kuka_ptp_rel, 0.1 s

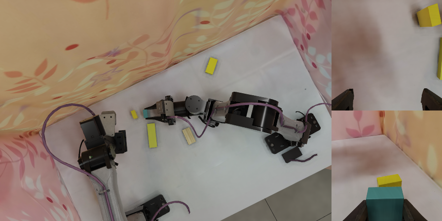R joints 48 133 51 73 -21 -3, 309 115 66, 36 92 -14, 93 -37 0, 28. L joints -8 85 67 -61 4 15, 290 258 151, 18 -9 -98, -41 -91 1, 60. Camera 221 89 1227, 6 -3 -100, -47 -88 0

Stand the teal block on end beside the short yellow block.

R: PTP_REL {A1 0.02, A2 -0.04, A3 -0.11, A4 0.07, A5 0.16, A6 0.03}
R: GRIP(12.4)
L: GRIP(60.5)
